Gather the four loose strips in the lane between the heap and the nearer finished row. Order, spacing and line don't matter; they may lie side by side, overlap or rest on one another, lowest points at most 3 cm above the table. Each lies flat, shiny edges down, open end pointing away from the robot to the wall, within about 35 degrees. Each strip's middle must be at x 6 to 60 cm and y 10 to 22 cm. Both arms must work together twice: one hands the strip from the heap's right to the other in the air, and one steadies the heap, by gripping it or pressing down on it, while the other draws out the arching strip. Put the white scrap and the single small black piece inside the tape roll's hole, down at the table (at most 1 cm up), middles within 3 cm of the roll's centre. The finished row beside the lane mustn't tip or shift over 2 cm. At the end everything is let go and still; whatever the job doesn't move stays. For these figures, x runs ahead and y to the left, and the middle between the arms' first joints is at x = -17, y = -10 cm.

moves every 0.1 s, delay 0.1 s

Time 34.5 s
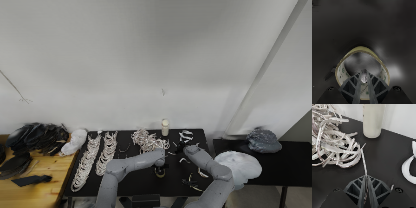C545 R537803418460569561583500555002e584714319 L500813366501600500600500490008e433722333

L500511499500500500514
L500506498500500500509
L500502499500500500506
hold
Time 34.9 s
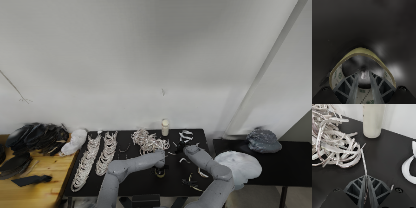C545 R537803418460569561583500555002e584714319 L500817366500600500600500490017e434724333

hold
hold
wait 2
L500481500
L500462500
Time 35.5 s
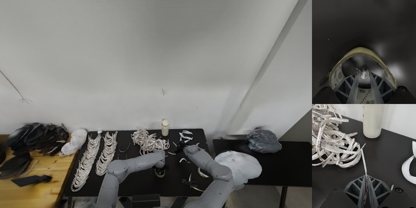C545 R537803418460569561583500555002e584714319 L499815365500600499600500490017e433722333

L498457503502504499500
L495465502503508499500
L485481500504518498500
L478493499506526497500
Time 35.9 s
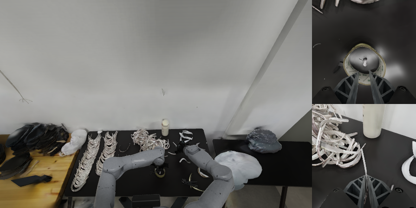C545 R537803418460569561583500555002e584714319 L498803365502600502598499480017e427717334

L471501497507527497505
L472503495507527497505
L473507495506527497506
L475512495505527497500e470492490
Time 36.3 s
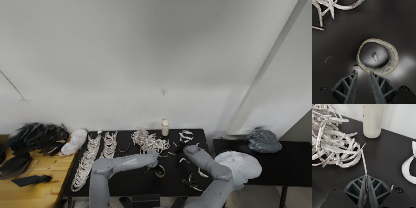C545 R537803418460569561583500555002e584714319 L488803365511599512579499439022e413714331

L480516494504521498500e480489494
L482516497504515499500
L492510498502507499500
L496504499e500495501
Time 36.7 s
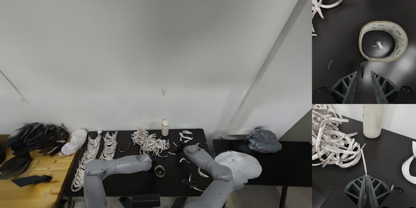C545 R537803418460569561583500555002e584714319 L482808364516598514564500423023e406713329

Le502494503
L500498501
hold
hold
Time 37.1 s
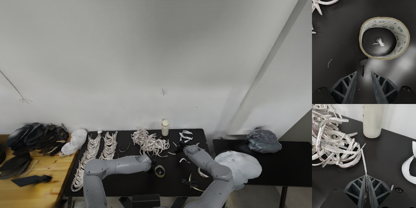C545 R537803418460569561583500555002e584714319 L482809363516598514563500423023e407712330

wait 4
L500509502498501502496
L501517503497501503500
L501519502497501504500
L500512499498501503500e516489509
L500509499e513485508
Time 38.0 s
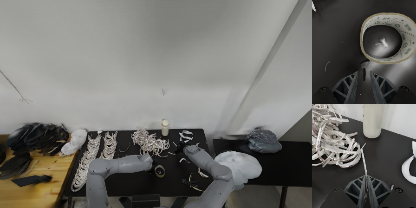C545 R537803418460569561583500555002e584714319 L482814364513599510563500422020e410713331

L498507503
L499508501
L500508500
L500508499e508494504
